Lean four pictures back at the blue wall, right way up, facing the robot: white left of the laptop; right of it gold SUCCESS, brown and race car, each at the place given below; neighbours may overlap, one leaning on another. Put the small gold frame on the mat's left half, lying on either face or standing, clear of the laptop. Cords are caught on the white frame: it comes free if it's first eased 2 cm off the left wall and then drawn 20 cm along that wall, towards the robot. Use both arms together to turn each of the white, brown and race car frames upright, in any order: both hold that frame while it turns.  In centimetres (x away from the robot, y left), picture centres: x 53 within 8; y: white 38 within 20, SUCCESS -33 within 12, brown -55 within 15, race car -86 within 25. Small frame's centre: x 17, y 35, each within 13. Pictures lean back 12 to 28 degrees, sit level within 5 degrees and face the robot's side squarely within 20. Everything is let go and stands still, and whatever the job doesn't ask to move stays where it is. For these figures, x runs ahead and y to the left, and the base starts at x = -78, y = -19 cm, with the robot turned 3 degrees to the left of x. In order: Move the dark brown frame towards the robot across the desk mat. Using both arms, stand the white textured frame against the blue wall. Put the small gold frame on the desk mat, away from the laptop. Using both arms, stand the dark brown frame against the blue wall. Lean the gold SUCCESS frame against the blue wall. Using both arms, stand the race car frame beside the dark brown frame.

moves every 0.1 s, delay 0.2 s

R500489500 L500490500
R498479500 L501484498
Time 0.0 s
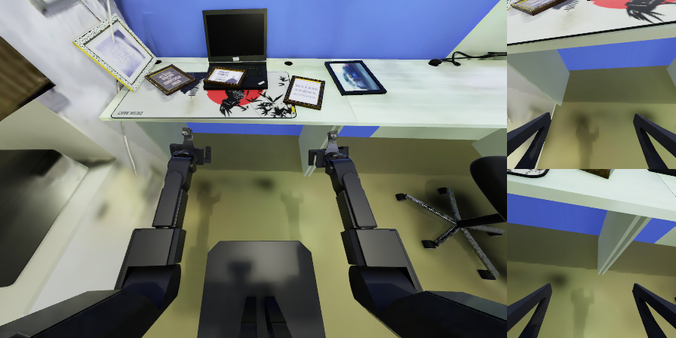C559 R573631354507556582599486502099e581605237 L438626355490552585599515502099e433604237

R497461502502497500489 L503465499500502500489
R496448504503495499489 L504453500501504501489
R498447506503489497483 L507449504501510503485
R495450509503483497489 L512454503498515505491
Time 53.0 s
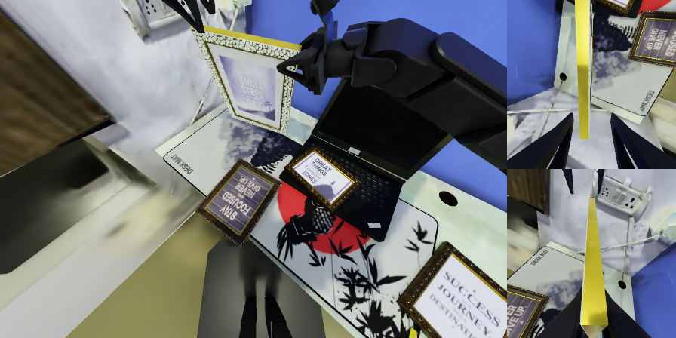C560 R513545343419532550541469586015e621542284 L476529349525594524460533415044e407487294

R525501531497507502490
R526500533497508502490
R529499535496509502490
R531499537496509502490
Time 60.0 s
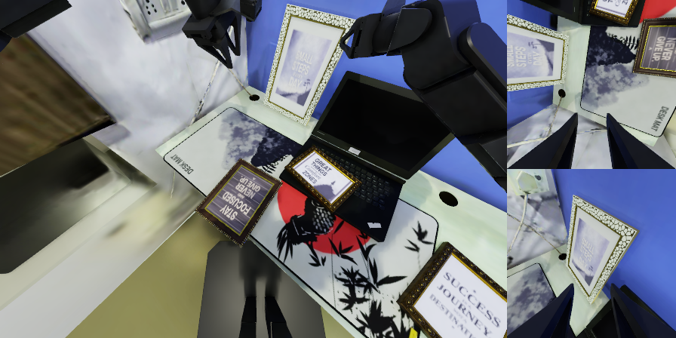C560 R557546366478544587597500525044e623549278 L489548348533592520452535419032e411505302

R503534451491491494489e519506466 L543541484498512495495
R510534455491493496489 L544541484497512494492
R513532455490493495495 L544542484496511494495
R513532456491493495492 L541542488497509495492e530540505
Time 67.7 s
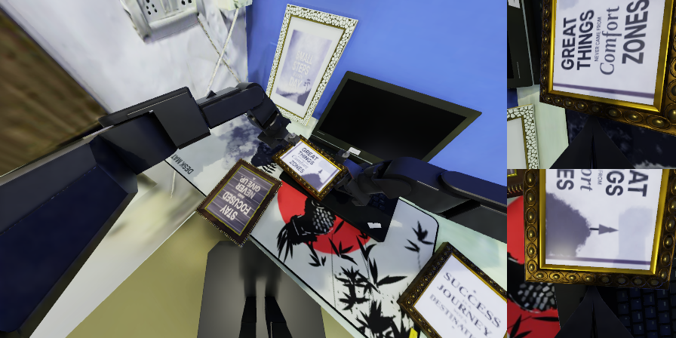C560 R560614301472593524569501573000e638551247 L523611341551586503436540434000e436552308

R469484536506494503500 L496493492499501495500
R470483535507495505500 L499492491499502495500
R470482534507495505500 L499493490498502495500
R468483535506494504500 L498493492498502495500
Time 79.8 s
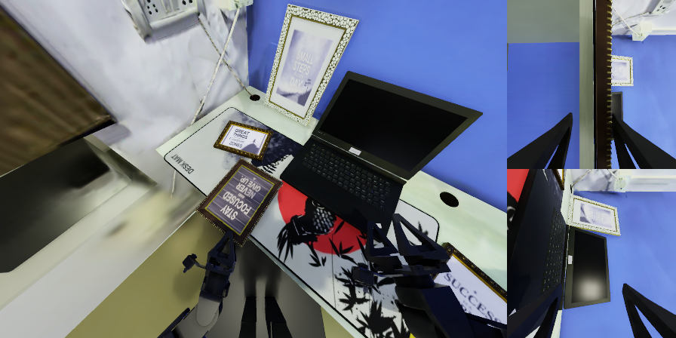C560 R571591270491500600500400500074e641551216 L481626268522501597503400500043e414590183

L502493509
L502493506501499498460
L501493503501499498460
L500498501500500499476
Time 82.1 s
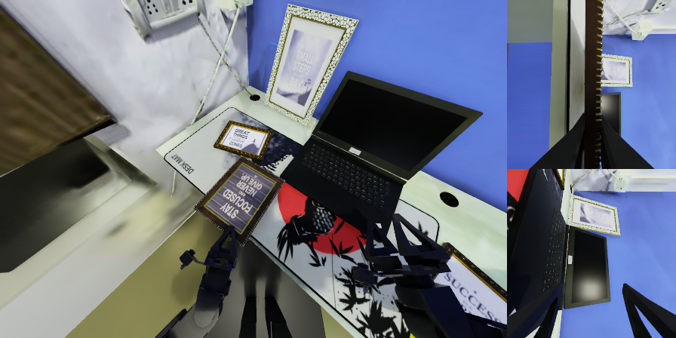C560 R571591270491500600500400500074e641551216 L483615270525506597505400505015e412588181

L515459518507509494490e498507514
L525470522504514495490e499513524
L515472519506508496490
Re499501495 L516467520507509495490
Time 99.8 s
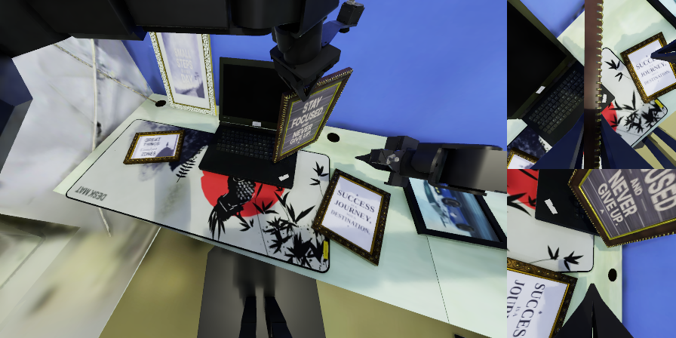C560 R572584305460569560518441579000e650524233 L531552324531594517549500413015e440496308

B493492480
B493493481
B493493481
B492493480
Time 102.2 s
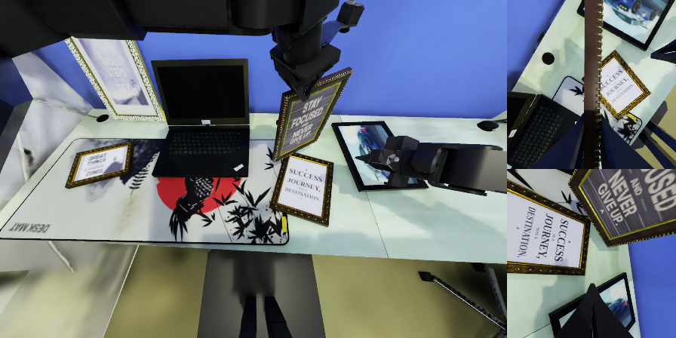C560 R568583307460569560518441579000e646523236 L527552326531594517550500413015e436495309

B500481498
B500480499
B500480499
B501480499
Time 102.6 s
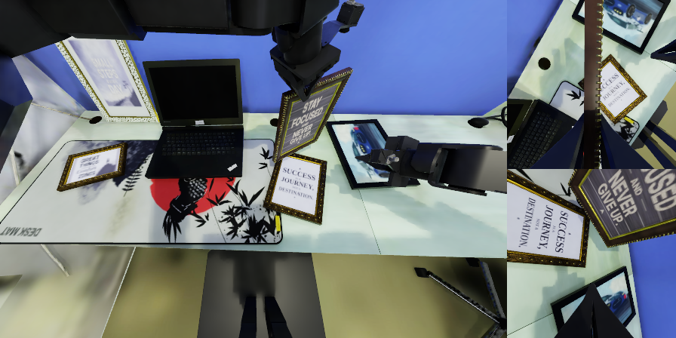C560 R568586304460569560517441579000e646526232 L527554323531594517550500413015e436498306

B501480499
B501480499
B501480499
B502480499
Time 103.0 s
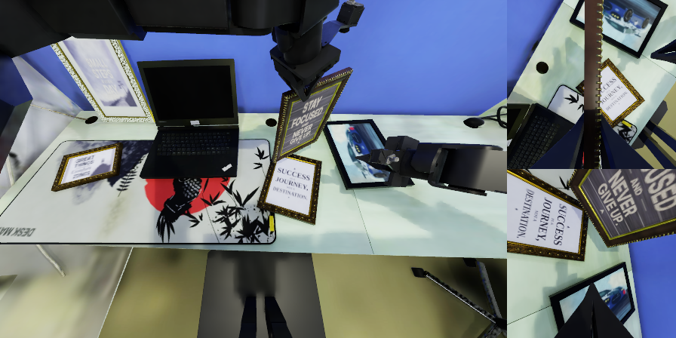C560 R569585307461569561518441579000e647525235 L528554326531594517549500413015e437497310

B502480499
B502481499
B502481499
B502481499
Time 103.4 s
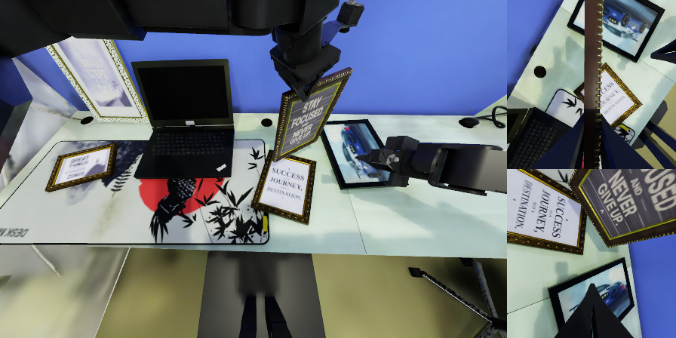C559 R567580310461569561518441579000e645520238 L526549330531594517549500413015e435492313

B502480499
B503480499
B503480499
B503480499
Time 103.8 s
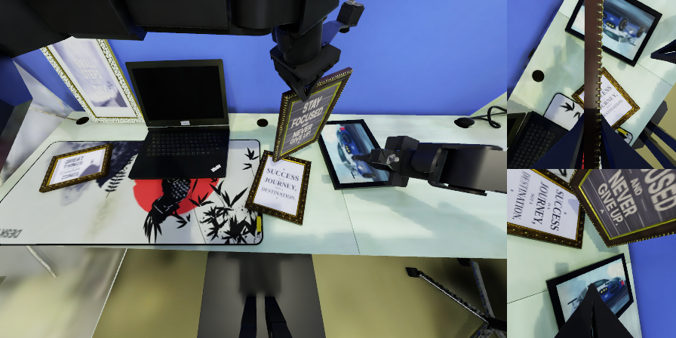C560 R566586310460569560517441579000e644526239 L524554329531594518550500413015e434498312

B502480499
B502480499
B502480499
B502480499
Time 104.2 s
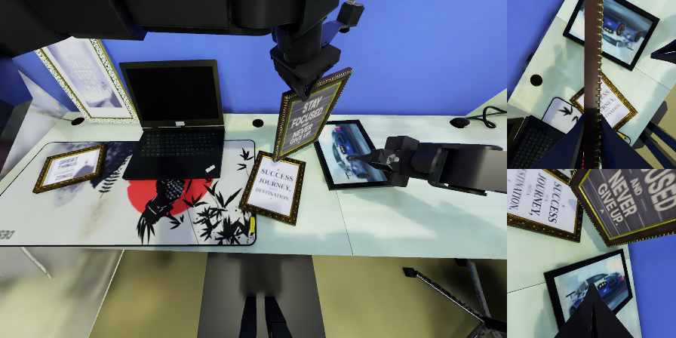C559 R570585306460569560517441579000e649525235 L529553325531594517550500413015e438497309

B502481499
B503481500
B503481499
B503480499
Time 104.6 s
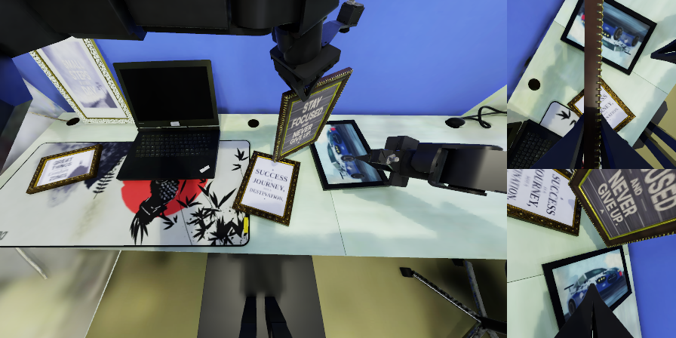C560 R570584309461569561518441579000e648524236 L529553328531594517549500413015e438496313

B502480499
B502480499
B502480499
B502480499
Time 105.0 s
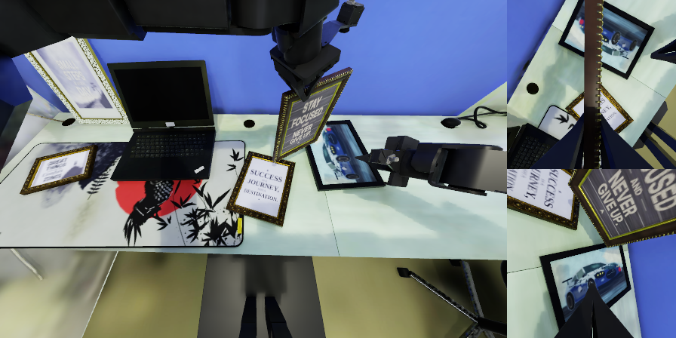C560 R567586308460569560517441579000e647526237 L526554326530594518551500414015e436498309

B502480499
B502480499
B502480499
B503481499
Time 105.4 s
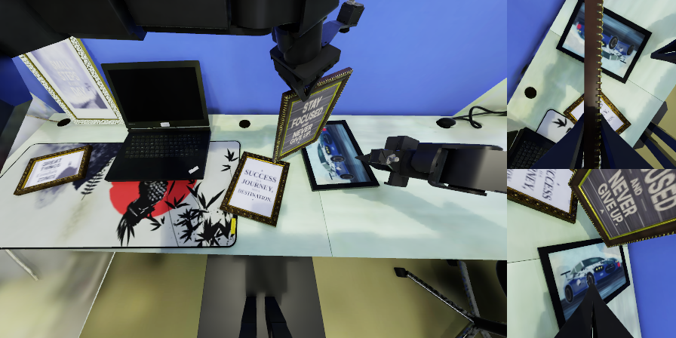C560 R572582306460569561518441579000e651522234 L531551325531594517549500413015e441494309

B503481499
B503481499
B502480499
B502480499
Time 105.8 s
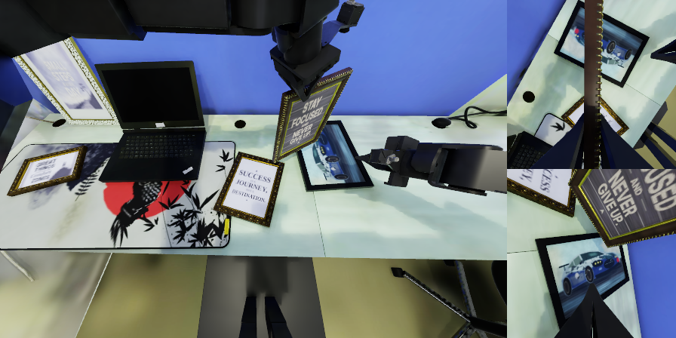C560 R570585308460569560517441579000e649525237 L529554327530594518550500414015e438497309

B502480499
B502480499
B502480499
B502480499
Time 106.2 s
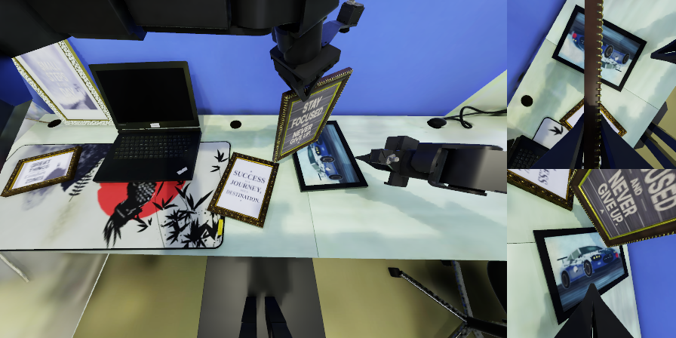C560 R570584308460569560517441579000e649524237 L529552327531594518550500414015e439496310

B503480499
B503481499
B503481499
B502481499
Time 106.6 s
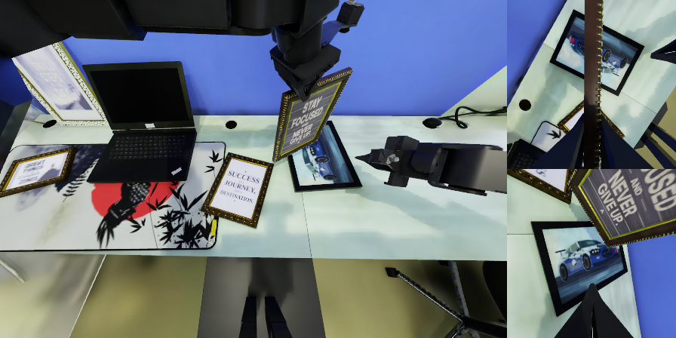C560 R568582304460569560518441579000e646523233 L527551323531594517549500413015e436495307

B502485500
B501490500
B501495500
hold
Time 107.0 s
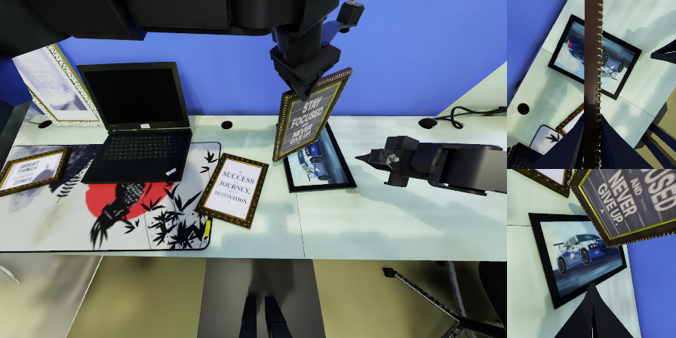C560 R567585308460569560517441579000e645525237 L526554327531594517550500413015e435497310

hold
hold
R498501505500497498514 L492501505501502501490
R497503510500495496506 L485502509501504501490
R496500524503493495506 L473505519502504501490
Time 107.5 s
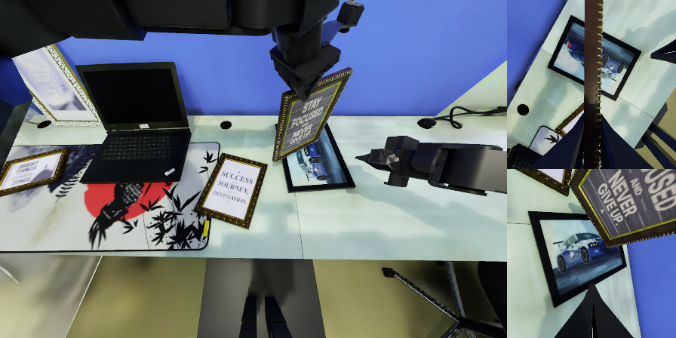C560 R566586308460570559516442580001e645526237 L525554327531594517549500413015e434497310

R496501529503490493500 L465506525503504501490
R499498525503495496500 L474504522
R499498525503496496507 L475504522502500501490
R497502524502491492506 L473504521503506501490
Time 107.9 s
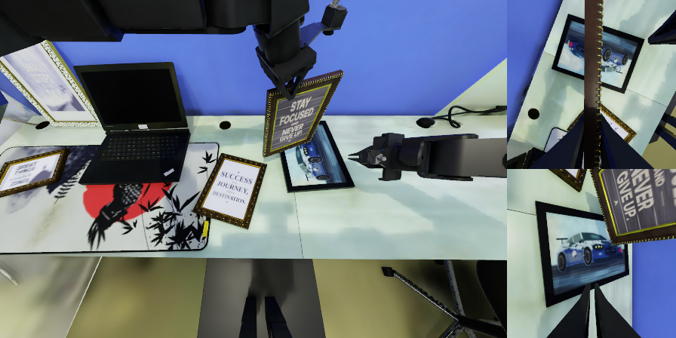C560 R564588313459574553501442582005e643532243 L517555331531593517540503408015e426498308

R494500528503492494500 L470505524502502501490
R495501527503492495507 L466505529502500501490
R497506525502490492507 L467505527503504501490
R496505524501492494500 L470505524502502501490e482510493
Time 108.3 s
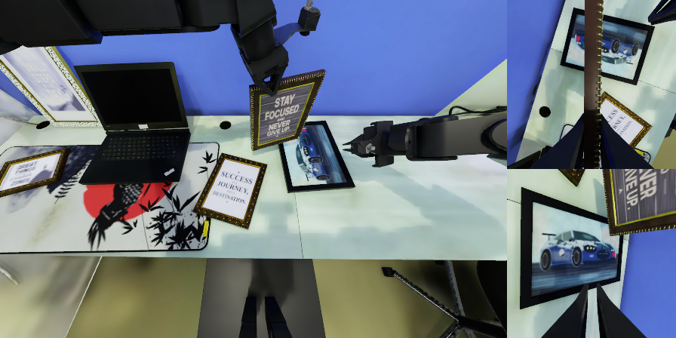C560 R563589320459577550486441579012e641537250 L508556336532593517530507405015e419499305

R494504527501490493506 L469505525502501501490e483510494
R495507530501487490506 L471504524502504500490
R491505536502487491509 L473502523502502500490
R491507534501487490507 L476500522502499500490
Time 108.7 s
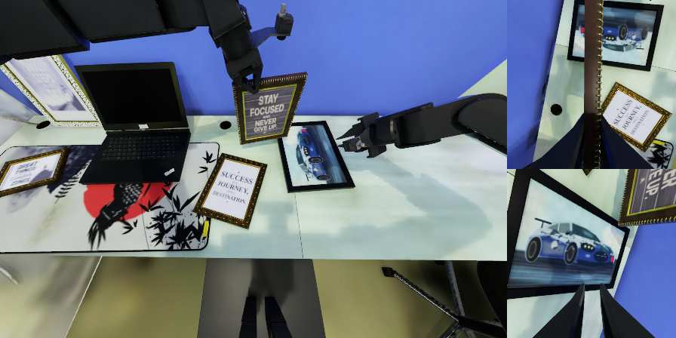C560 R562592330461582543462443573021e635540262 L497560343532593515518510402015e412502303

R493508532500487489509 L485500513
R492507533501486489507 L493500508
R492506533501486489509 L496501505
R493507531500487489507 L496501505
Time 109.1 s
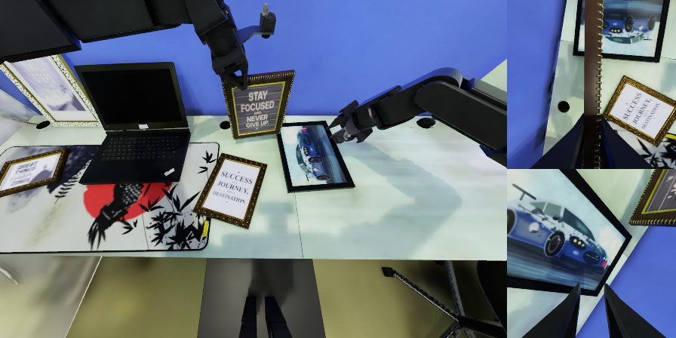C560 R558595343465586536440450562031e627539276 L492559347532593516517511402015e409503301

R494508532501486488509 L496501505
R495508533501486488507 L496501505
R495508532501487488509 L497500504
R496508533501487488507 L498500502
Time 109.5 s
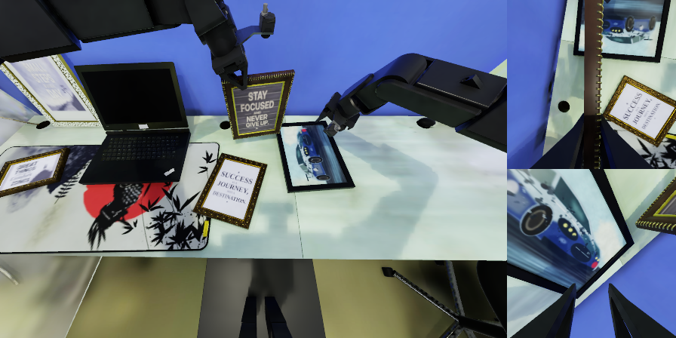C560 R555598354471591529421460546042e617532290 L491559348532593517518511402015e409503301

R496508532501486488509 L498500501
R497507534502487487507
R498507534502487487509
R498507534502486487507
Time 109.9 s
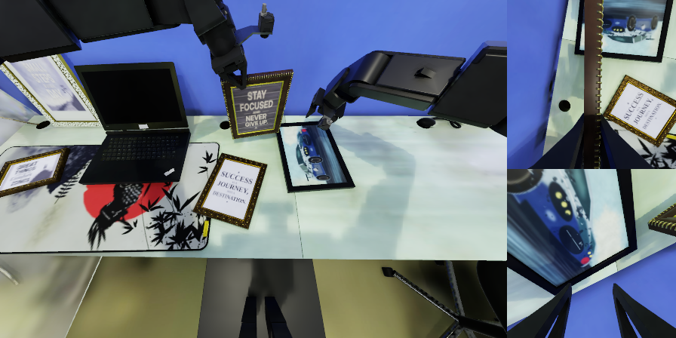C560 R552602365479595525408473527052e605526301 L491560348532593517518511402015e409503301

R499506534502487487509
R500504535502488487507
R500503532502490489510
R501502530503491490507
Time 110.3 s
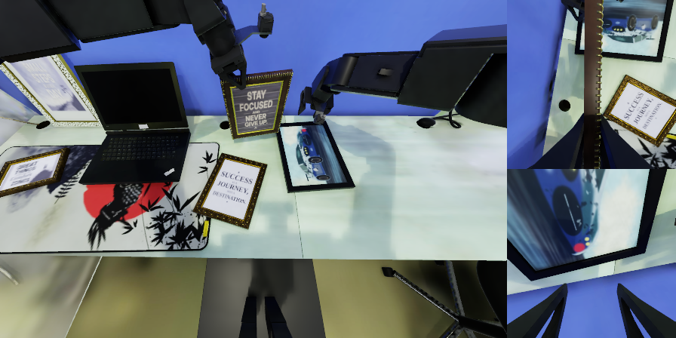C560 R550606375488597523401486507062e592523308 L491560348532593517519511402015e409503301

R504506523503494492500
R504509517502497494500
R503512511500498496500
R502515506500498496500
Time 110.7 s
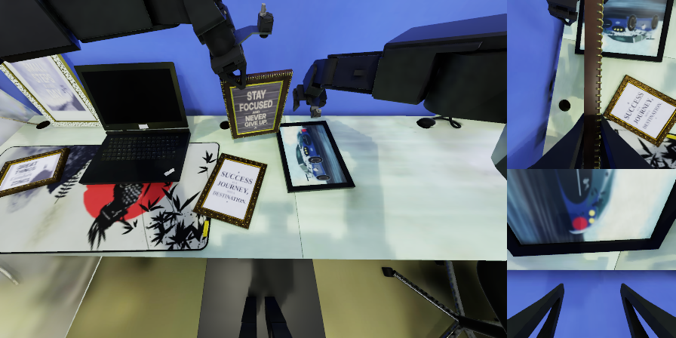C560 R548608386495597525400496494069e580524312 L491560348532593517519511402015e409503301

R502515501499499497500
R501514499
R500512500
R499514499
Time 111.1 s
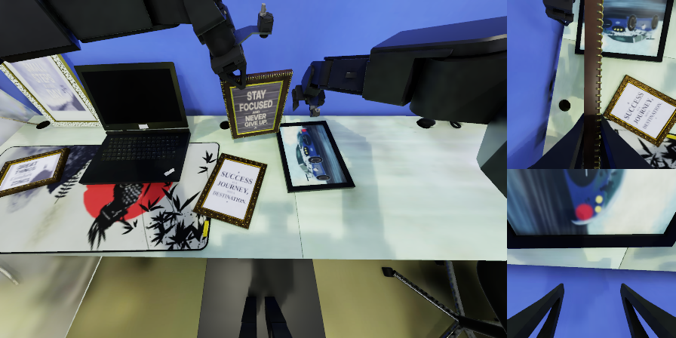C560 R549610388497597525400498493069e576526313 L491560348532593517519511402015e409503301

R498515498
R499515498
R500512498
R500509498
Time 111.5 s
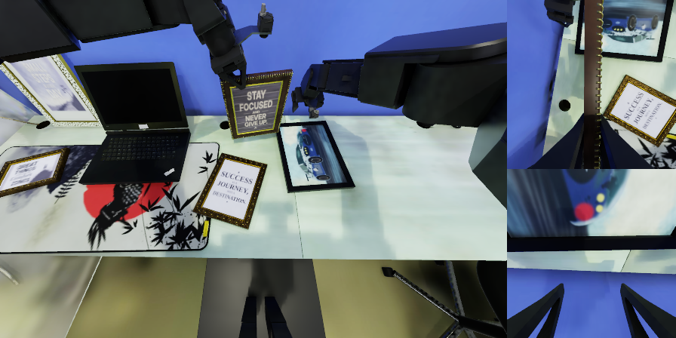C560 R549613389497597524400498493069e574528314 L491560348532593517519511402015e409503301

R499507498
R498506498
R498506498
R498507498
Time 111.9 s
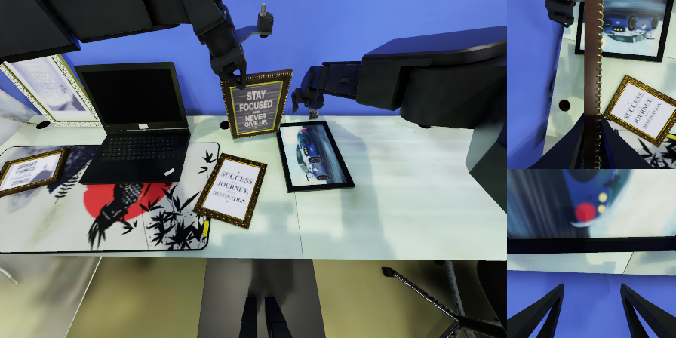C560 R549614389497597524400498494069e574528314 L491560348532593517519511402015e409503301

R499506497
R500503498
hold
hold
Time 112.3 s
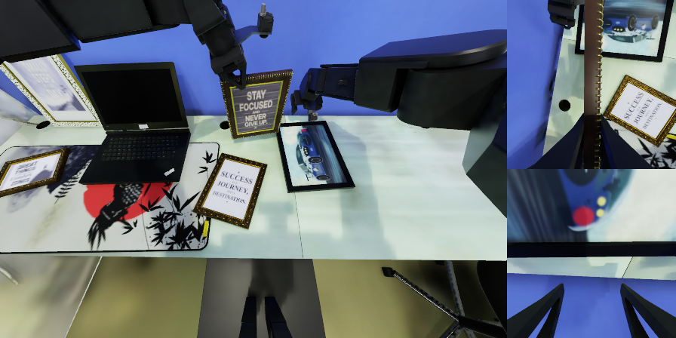C560 R549615388497597524400499493069e573529314 L491560348532593517519511402015e409503301

hold
R498508499501499500500
R497515498501498499500
R497520493
R499517494
R502510494
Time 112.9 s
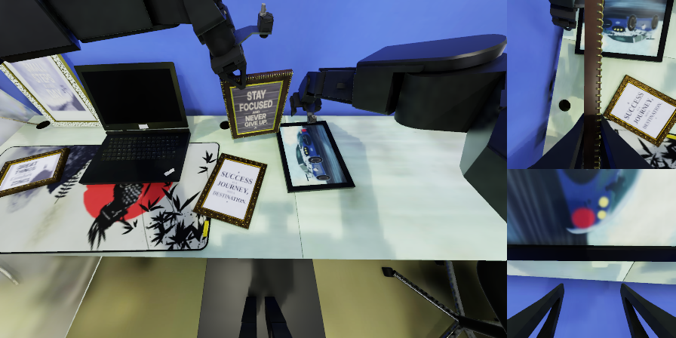C560 R548618388498597525400500491069e572531314 L491560348532593517519511402015e409503301

R503506494
R503504489
R501503485
R505502483
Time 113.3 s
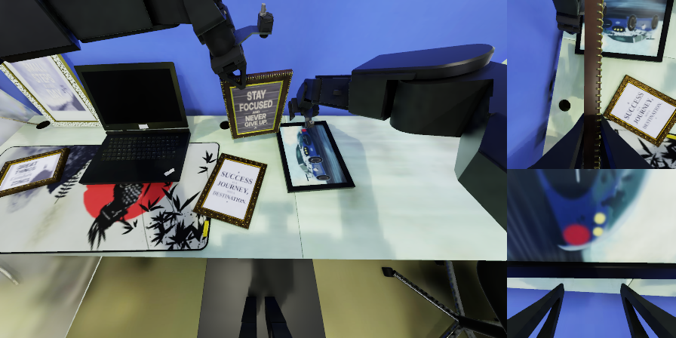C560 R547622386498597526400501491069e573533313 L491560348532593517519511402015e409503301

R506500483498500501500
R503500476496499501500
R503498472494499501500
R501498468493499501500
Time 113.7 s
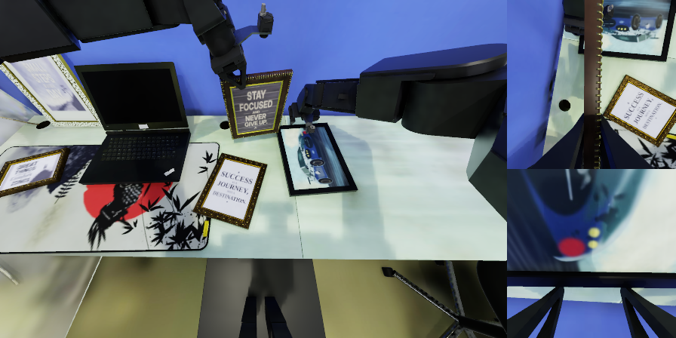C560 R548623380499597525400501491069e578532312 L491560348532593517519511402015e409503301

R502498468493500500500
R500499466493499501500
R500498467494499501500
R502497467493499501500
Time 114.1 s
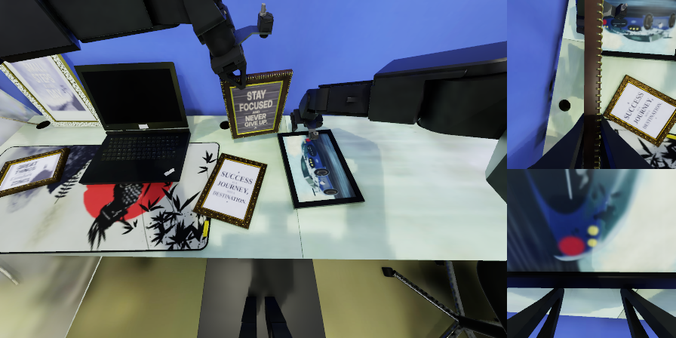C560 R549624370500598517400501491069e584531311 L491560348532593517519511402015e409503301

R502496468493499501500
R502496468494500500500
R502496467494500501500
R501496467494499501500
